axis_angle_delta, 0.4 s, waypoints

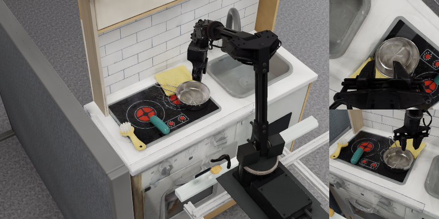R 322 -52 148, -2 2 -100, -61 79 2, 28. Camera -501 575 1108, 58 -36 -73, -53 -85 0

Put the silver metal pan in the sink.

position: 2.7 0.6 -2.7; rotation: -0.03 -0.05 1.00 21.9; gripper: 2.8
